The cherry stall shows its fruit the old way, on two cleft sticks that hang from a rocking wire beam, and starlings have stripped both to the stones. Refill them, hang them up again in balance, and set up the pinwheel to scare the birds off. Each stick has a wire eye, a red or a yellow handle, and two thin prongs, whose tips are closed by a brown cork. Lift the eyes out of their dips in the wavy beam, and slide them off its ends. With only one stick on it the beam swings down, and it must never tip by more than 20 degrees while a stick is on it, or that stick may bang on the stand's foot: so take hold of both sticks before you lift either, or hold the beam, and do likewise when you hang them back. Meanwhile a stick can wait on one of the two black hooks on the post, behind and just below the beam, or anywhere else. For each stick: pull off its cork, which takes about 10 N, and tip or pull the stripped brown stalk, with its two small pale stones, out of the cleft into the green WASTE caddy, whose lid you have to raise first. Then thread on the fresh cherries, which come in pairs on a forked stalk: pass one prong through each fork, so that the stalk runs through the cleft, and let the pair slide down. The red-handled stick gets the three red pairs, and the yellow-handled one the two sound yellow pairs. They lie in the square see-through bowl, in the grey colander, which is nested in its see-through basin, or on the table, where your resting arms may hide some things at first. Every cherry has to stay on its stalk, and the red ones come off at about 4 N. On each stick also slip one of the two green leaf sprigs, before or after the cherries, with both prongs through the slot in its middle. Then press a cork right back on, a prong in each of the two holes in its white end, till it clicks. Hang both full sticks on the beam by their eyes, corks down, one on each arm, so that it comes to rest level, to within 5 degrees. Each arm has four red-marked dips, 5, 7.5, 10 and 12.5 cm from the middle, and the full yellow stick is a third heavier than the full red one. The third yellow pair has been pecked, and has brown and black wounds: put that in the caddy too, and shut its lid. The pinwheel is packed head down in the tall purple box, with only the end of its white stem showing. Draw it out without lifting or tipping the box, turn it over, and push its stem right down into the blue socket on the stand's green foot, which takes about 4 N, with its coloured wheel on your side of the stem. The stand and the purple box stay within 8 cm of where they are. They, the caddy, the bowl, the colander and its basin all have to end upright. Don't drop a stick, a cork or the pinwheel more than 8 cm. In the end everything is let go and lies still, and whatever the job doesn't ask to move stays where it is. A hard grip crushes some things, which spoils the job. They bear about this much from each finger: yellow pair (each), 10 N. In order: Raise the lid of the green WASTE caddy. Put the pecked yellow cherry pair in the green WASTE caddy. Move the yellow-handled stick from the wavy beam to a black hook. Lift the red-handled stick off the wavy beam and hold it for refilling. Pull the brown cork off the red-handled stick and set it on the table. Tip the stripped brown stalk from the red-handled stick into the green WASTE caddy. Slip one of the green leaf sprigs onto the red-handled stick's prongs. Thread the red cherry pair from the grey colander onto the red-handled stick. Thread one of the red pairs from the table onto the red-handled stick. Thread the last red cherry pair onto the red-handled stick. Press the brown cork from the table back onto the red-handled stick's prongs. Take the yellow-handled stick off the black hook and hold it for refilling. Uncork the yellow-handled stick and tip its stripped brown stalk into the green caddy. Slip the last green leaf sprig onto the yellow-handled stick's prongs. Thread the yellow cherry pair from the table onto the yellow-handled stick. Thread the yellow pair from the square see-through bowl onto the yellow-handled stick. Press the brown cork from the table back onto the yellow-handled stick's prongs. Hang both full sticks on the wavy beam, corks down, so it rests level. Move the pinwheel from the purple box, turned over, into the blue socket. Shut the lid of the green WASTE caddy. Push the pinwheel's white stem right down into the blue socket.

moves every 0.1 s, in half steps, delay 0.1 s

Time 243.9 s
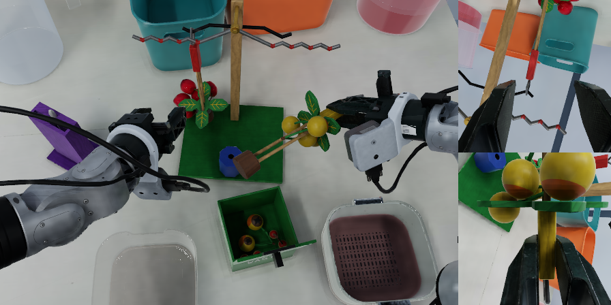C563 R539624330437560549463421549012e564607266 L478624331523544587403520516048e435582265

R535490517522504458490 L507508553550502523496
R533492517522504460490 L509504555550500525500
R529494515522502460490 L527498561540488520500
R525494514521502464490 L536490566531476515500
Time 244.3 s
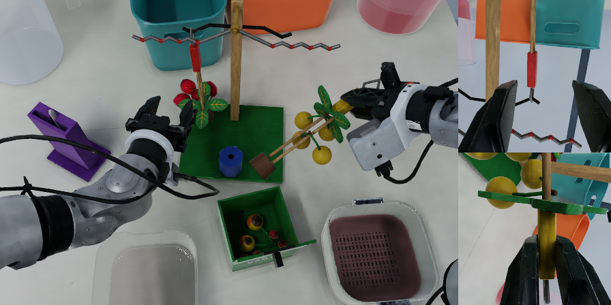C563 R544621333452566558444426537012e564604266 L480629341517524595402502517045e443590272

R519496512517502471490 L531484553519476508500
R515494511519504472490 L509480533512484501500
R513490511521504468490 L493482515506492501500
R513490511526504462490 L498488504
